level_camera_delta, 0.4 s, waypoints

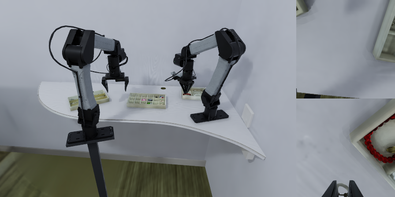R 231 489 942, 3 100 -2, 74 -1 68, 12. L -178 448 884, 0 100 1, 99 0 13, 97. Camera 561, 0 50 87, 100 0 0

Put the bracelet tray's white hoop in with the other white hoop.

R377496482501466502495 L385489501506492502501
